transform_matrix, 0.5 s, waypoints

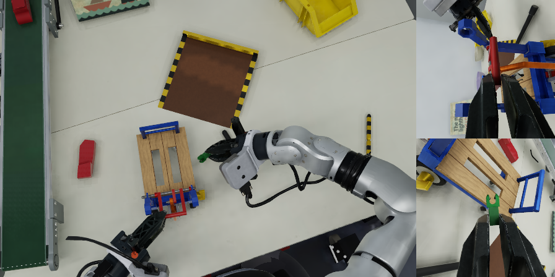R 327 -58 115, 34 74 -58, 71 20 67, 8. L 238 68 140, 51 -84 -16, -23 4 -97, 7. Camera 78 37 947, 32 -11 -94, -33 -94 0
right matrix: -0.616 0.713 0.335 0.327 0.640 0.205 0.741 -0.058 0.459 0.671 -0.582 0.115; gripper: 0.008
left matrix: -0.825 -0.232 0.515 0.238 -0.537 0.042 -0.842 0.068 0.173 -0.972 -0.159 0.140; gripper: 0.007

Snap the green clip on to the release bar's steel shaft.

right matrix: -0.882 0.401 0.246 0.323 0.399 0.359 0.844 -0.041 0.250 0.843 -0.476 0.131; gripper: 0.000
left matrix: -0.824 -0.234 0.515 0.238 -0.538 0.041 -0.842 0.068 0.175 -0.971 -0.160 0.140; gripper: 0.000
